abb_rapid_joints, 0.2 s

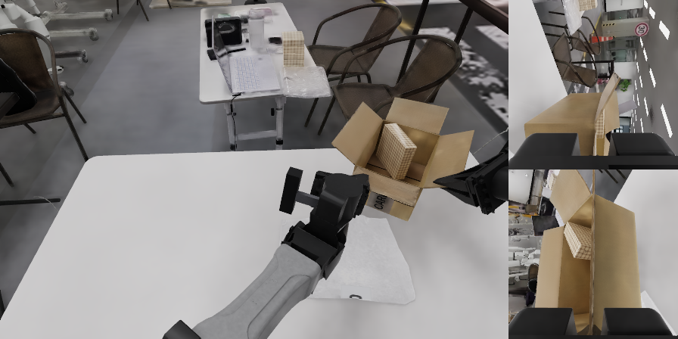R joints -17 131 122 -27 -34 50, 597 -306 197, 81 33 -49, -31 -47 -83, 2. L joints -35 150 132 7 -17 -89, 617 -167 184, 94 -30 -17, 14 -12 98, 4. Camera 157 23 655, 72 6 -70, 5 -100 -3
T_ROB_R: MoveAbsJ [-16.9,131.1,122.1,-27.2,-33.6,49.7], vmax, fine, tool0;
T_ROB_R: g_MoveTo 1.9;
T_ROB_L: MoveAbsJ [-34.6,150.2,132.1,7.4,-16.9,-88.9], vmax, fine, tool0;
T_ROB_L: g_MoveTo 3.7;

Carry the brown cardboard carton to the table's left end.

T_ROB_R: MoveAbsJ [-14.7,129.1,117.4,-25.4,-32.2,50.9], vmax, fine, tool0;
T_ROB_R: g_MoveTo 0.0;
T_ROB_L: MoveAbsJ [-33.2,144.0,120.4,12.2,-16.0,-89.0], vmax, fine, tool0;
T_ROB_L: g_MoveTo 0.0;
